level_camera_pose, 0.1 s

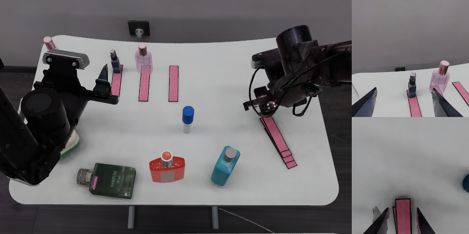R 221 639 361, -6 96 26, 96 -2 30, 32. L -178 555 402, 20 17 96, 98 -1 -21, 65. Camera 691, 1 89 45, 100 -1 0
R555660340494596526596498530032 L455639351520517596598499479065

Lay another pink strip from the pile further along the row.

R555662340492597524595500531031
